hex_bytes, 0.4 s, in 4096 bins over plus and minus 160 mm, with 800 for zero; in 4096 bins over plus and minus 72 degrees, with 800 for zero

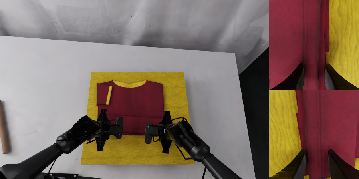R 116 792 160, -13 97 21, 8 -20 98, 28. L -119 794 167, 14 97 17, -6 18 -98, 26. Camera 899, 0 91 42, 100 0 0

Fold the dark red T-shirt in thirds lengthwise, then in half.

7FB7FB7FF7FA8027FDD978047FB8067FF7F680EDB5
